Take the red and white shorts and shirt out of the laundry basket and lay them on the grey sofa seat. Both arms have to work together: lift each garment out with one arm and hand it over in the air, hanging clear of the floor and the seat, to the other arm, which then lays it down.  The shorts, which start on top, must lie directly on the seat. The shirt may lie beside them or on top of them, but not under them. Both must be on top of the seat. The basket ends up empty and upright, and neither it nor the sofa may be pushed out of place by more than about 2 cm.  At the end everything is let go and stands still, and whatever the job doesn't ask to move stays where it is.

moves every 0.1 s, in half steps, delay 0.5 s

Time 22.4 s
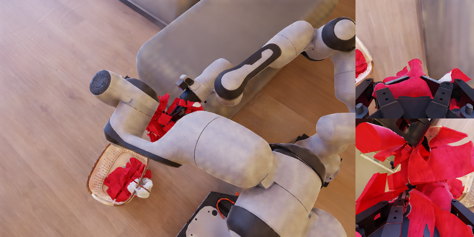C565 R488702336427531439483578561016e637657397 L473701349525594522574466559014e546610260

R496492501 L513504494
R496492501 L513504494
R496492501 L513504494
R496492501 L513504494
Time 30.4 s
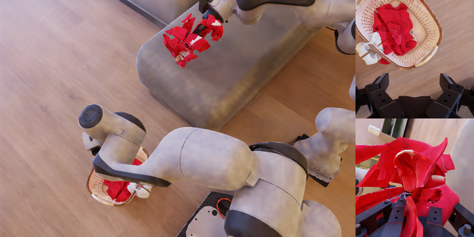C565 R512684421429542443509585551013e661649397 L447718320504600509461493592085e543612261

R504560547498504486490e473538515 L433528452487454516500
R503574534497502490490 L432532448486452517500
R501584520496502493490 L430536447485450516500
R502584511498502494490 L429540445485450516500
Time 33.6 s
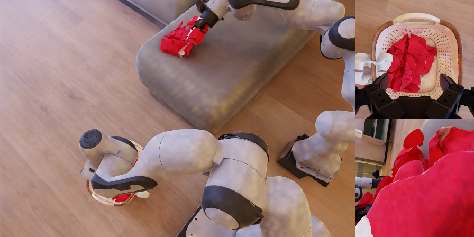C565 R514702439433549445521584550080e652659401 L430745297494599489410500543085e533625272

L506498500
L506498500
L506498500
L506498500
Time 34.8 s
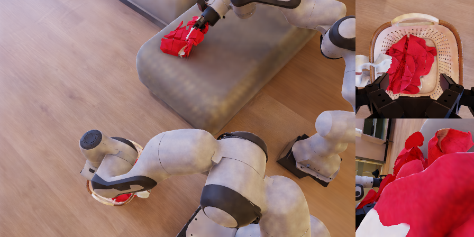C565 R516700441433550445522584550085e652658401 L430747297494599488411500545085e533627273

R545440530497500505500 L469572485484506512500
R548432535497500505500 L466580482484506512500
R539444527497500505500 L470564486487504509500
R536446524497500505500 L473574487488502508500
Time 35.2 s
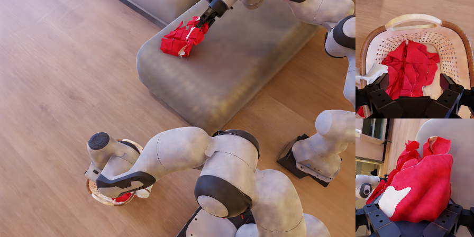C565 R525694448434552446523583551085e655656400 L429758294490598481413500549085e530633278

R533450519494500505500 L473580487492502507500
R531452521494500505500e505512506 L473588487492500507500
R523464515494500505500 L474594485495498504500
R513476510495500507500 L477592491
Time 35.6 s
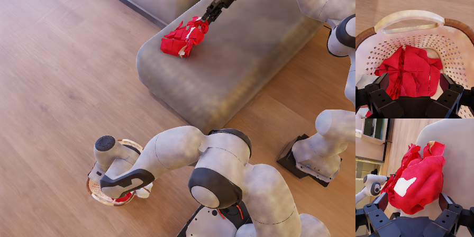C565 R532687453434552446523582552085e656655399 L427768291486596476415500552085e528640282

R504492505497500505500 L479580497
R501500502497500505500 L481568503
L484556506503496503500
L485548507503496503500
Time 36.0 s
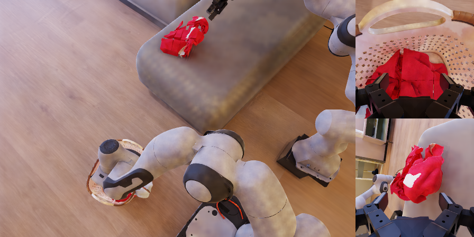C565 R537679457434552446523583551085e656654399 L425780288484595472416501554085e525648285

L487536509503496503500
R501504502 L489534509503496503500
R501504502 L489532509503494503500
L492534509503494503500
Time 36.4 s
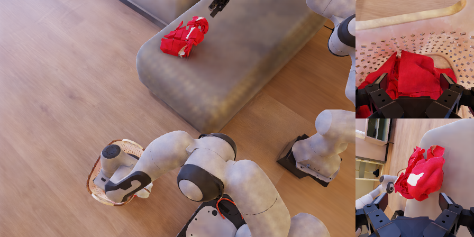C565 R538678458434552446523583551085e656654399 L424789286484594471416502554085e522655285

L492536509504494502500
L491538508504496502500
L491532508504496502500
L492526507503496503500
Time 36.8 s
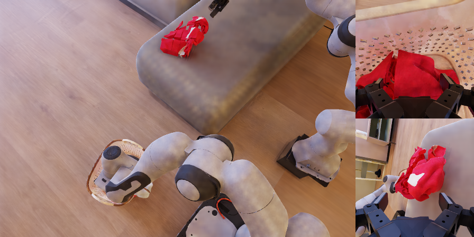C565 R538678458433550445521584550085e656655400 L423792286483594471416502555085e521658286

L492520507
L494518508504496502500
L494516508504496502500
L494516508504496502500
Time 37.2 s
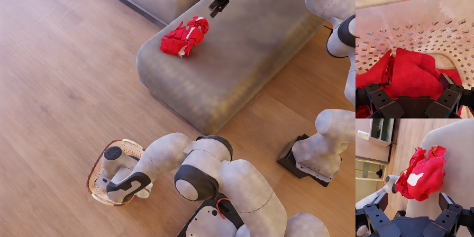C565 R538678458432549445521584550085e657656400 L423795286483594471416502554085e520660286

L495516507
L497512505
L498510504
L500508503
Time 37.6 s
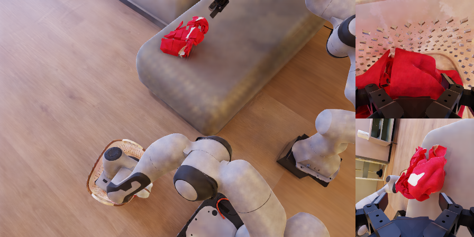C565 R538678457433549445520584550085e657656400 L423796286483594471416501554085e520661286

L501508502
L503506500
L503506500
L503504500
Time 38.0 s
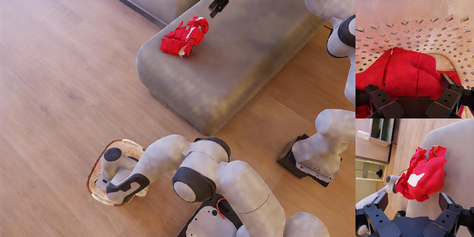C565 R537678457432549445521584550085e657656400 L422797287483595472415500553085e519662285

L503504500
L503504500
L503504500
L503504500
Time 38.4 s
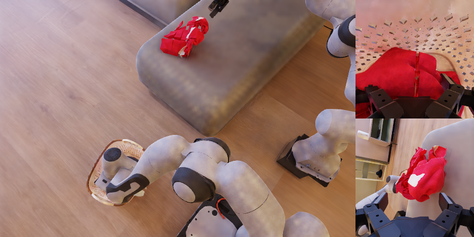C565 R537678457432549445521584550085e657656400 L421797287483595473415500553085e519663285

L503502500
L503502500
L503502500
L503502500
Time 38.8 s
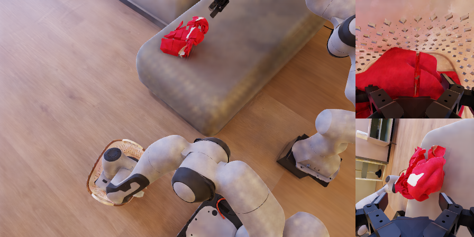C565 R538678458433550445521584550085e657655400 L421797287482595473415500553085e519663285

L503502500499500498460
L503502500499500498460
L504502499499500498460
L507506496499500498460
L512508492497498497460
L514510488497498497460
L515512487497498497460
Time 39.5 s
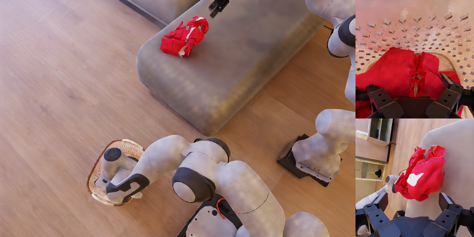C565 R538678458433550445521584550085e657655400 L421797287482595473415499553078e519663285

L515510487497500497464
L514508488497500497472
L511502491497500497482
L505494493499500498487
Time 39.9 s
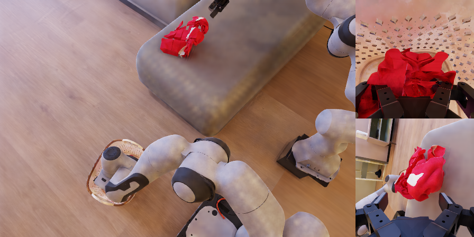C565 R538678458433550445521584550085e657655400 L420796289481595474415498553036e519663285

L497482497498500501490
L496480498498500501490
L497480497498500501490
L497480497
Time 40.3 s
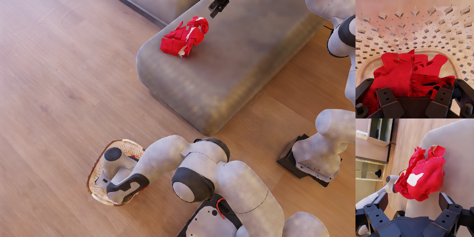C565 R538678458433550445521584550085e657655400 L422799288483595473415500553012e519664285

L497482497
L500486497
L504490499
L507496499
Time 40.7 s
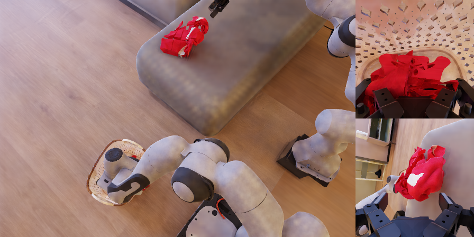C565 R538678458433550445521584550085e657655400 L422800287483595472415500553010e519665285

L507500499
L504502499
hold
hold
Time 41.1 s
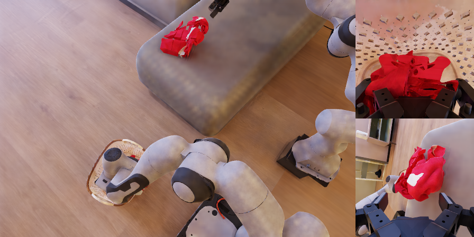C565 R538678458433550445521584550085e657655400 L421798287482594473415499553010e519664285

hold
hold
hold
hold
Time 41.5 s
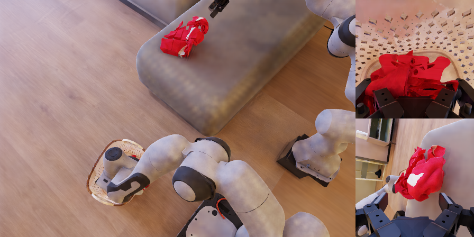C565 R538678458433550445521584550085e657655400 L422798287482594472415500553010e519663286

R498500491 L500476503
R496502483 L500452506
R493504467497500500500 L502428506
R494506453 L505412506
R497506444494500500500 L510402502
R500502442494502500500 L513398500
R502500441494502500500 L514400498
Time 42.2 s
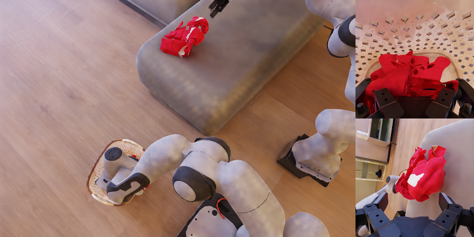C565 R537678457432549445521584550085e657655400 L422796287482594472415500553010e520661286

R503498439493502498500 L516400500
R502496441493502498500 L516400500
R500496439493502498500 L516400500
R502494453496502498500 L514426501
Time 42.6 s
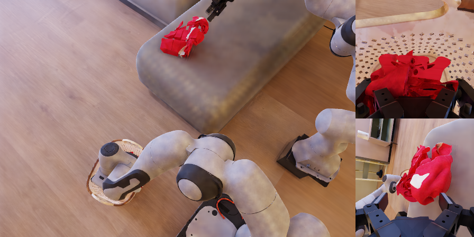C565 R534680451432548445521585549085e660653399 L420783288482594471415499552010e523654285

R501492452496502498500 L513426500502506496490
R501492452494504500500 L513422500502506496490
R498490446493504498500 L510412499500506497490
R502490453493502498500 L508428501502506499490
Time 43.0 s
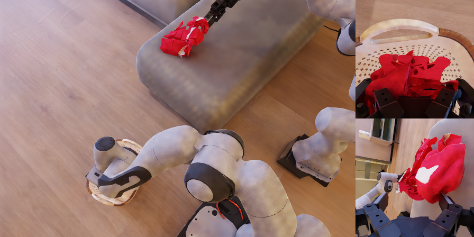C565 R533681445432547444521586547085e664651398 L421770289482594471414499551010e527645284

R502490453496502498500e533496493 L510422505502508499490
R499488453496504498500 L512420508503508497490
R498488449494504500500 L512410508502510499490
R502488456 L509428508502510499490
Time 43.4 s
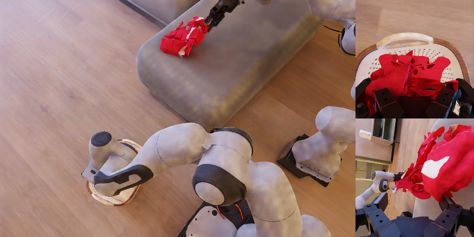C565 R531682439431546444521587545085e667650397 L422757289483594471414500551010e531637282

R499488453 L518428518504518499490
R500488450494502500500 L526428530504526499490
R496486446494502500500 L531426536504532499490
R494486434493502501500 L540430550506542500490
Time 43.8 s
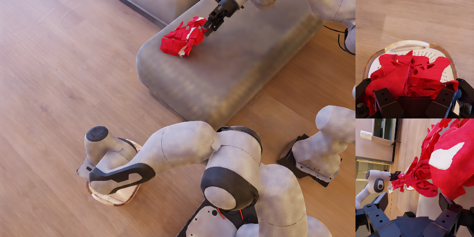C565 R530683433431545443522588543085e669649396 L422745289482594471414500551010e535630280

R491488426493504501500 L545434559508550501490
R492488420493504501500 L550448565510556502490
R492488417492504499500 L550460568511560504490
R494488416493504498500 L550470568511562504490
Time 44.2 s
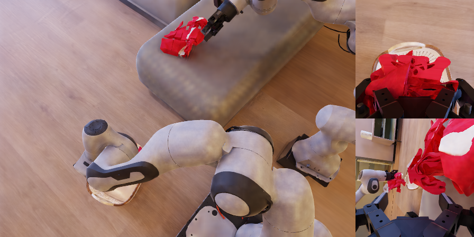C565 R529684428431544443522588542085e671648396 L423735292480594473417499556010e539625277

R492488417493504498500 L550476570511562504490
R492488417494504500500e526496491 L550476570511562504490
R492486417494504500500e525498492 L548474572512562505490
R491484416493504501500 L548472572512562505490
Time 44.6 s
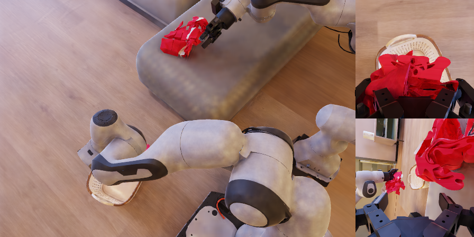C565 R526685419430542442522590538085e673648395 L429726300475595479431498573010e545618272

R489482417491502502500 L548470572512562505490
R491480418491502502500 L546468572512560505490
R489480420493502504500 L546468572514560504490
R489478420491504505500 L543468571513560502490
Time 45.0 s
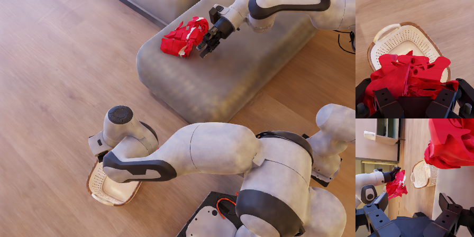C565 R523687406430541442524591535085e675647394 L437724312470595492457494590010e549612267

R488476418491504505500 L542468570514560501490
R488476418491502505500 L539468570514558501490
R488474418491502505500 L539468570514558501490
R485472418490502506500 L537468568514558501490
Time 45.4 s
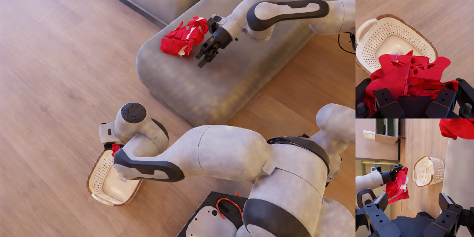C565 R521689396430540441525591532085e675646393 L444721321468595503481491598010e552609263

R482472418490502506500 L537470568514558501490
R478472416490502506500 L536470569514558501490
R477470415488502508500 L535470568514556501490
R475468416488502508500 L534468571513556500490
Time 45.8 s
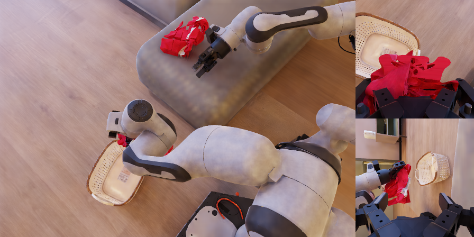C565 R519691384429538441526592529085e675646393 L453718333473595517513487598010e553607259

R478466422488502508500 L530468569513554500490
R483462441488500508500 L516470555510542499490
R486460454491500508500 L510472549508536501490
R488458465491500508500 L507476544508532501490
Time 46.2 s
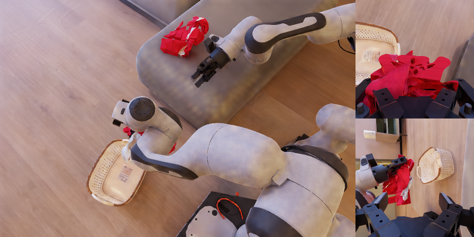C565 R517692375428537441527593526085e674645393 L460715341480594527536482591010e554607258

R490458469492502509500 L505478543508530501490
R488458471492500509500 L504480541510526499490
R489456472492500509500 L497484534507520499490
R489456475492500509500 L493486532507518499490
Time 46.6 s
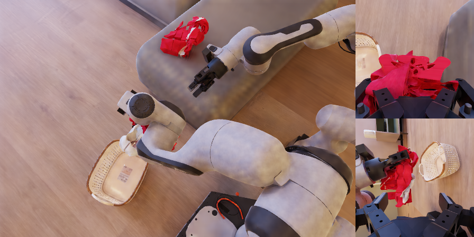C565 R515694365428536441527593524085e671646394 L467713350488593534557478579010e554606258

R489456478492500509500 L492488531507516499490
R490456479492500509500 L492488533508516501490
R490456477492500507500 L492490533508516501490
R490456477494498508500 L490492535508516501490
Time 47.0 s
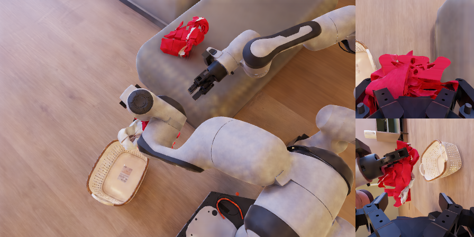C565 R514694362427535441527593523085e671646395 L471711354494593537567477570010e554606258

R490456479494498508500e502522511 L486494530507512499490
R491456484494498508500 L482496526507508499490
R491456487494500508500 L480496523506504500490
R492456488494500508500 L479498521506504500490
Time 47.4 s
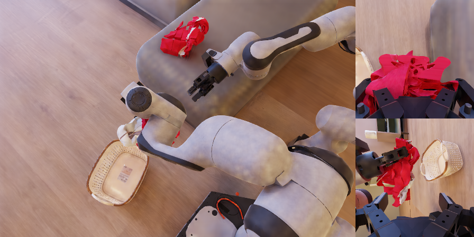C565 R514695361427535441527594522085e670647395 L472710356496593538571476566010e554606258

R491456487495500510500 L480496520506504500490
R494462487497498508500 L480496520506504500490
R496476493497498505500 L482498518
R499490496 L488500513
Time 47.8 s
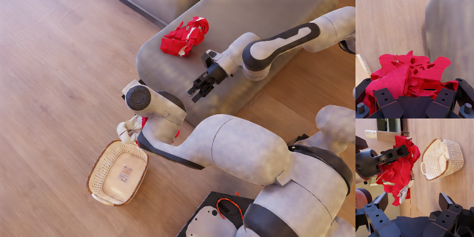C565 R513694360427535441528594521085e670647395 L473709357498592538574475563010e554607258

L494502508
hold
R501504502
R501506502 L503498497
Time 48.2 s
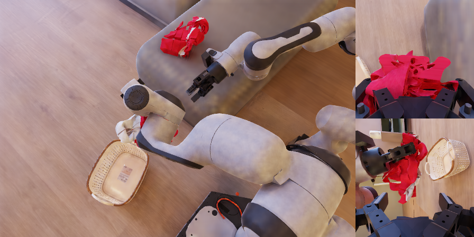C565 R512690358426531440525595519085e670649396 L472709358499592540575475561010e553607259

R501506502 L502496496
R501506502 L502498496
R501506502 L502498496
R501506502 L503498497
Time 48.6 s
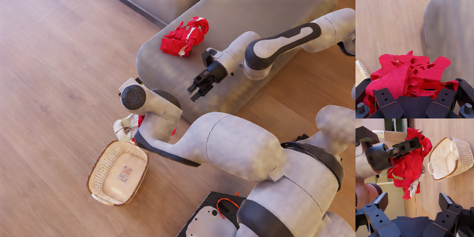C565 R512688358426529440523596518085e671651397 L471709360499591541575474561010e552608260

R500506503 L503498497
R500506503 L503498497
R500504503 L503498497
L503498497
L503498497
L503498497
R479508484 L503498497
R459514467 L503498497
R437520451
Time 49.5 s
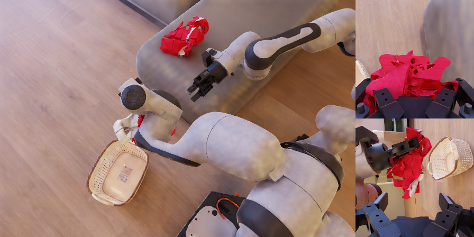C565 R512689358426530440523596518085e670651397 L471709360499591541575474561010e552608260

R419522443
R419520446
R417520450 L502502496
R421520454
R440514473
R445514476
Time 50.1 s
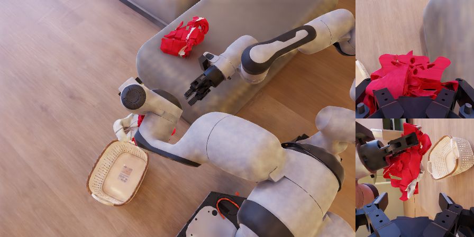C565 R507692352427531439524595519085e663651397 L471708360499591541575474560010e552608260

R452512481
R453512482
R460510484
R463508484
